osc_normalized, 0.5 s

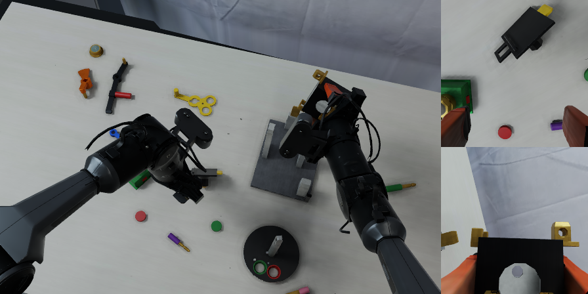R 512 -114 214, 88 32 -36, 45 -27 85, 58. L 334 129 124, 14 0 -99, -51 -86 -7, 75. Camera 68 -32 895, 41 10 -91, 25 -97 0

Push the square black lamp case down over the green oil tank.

[0.001, -0.001, 0.007, -0.003, 0.001, 0.004, 0.67, -0.003, -0.001, 0.001, 0.000, 0.000, 0.000, -0.53]
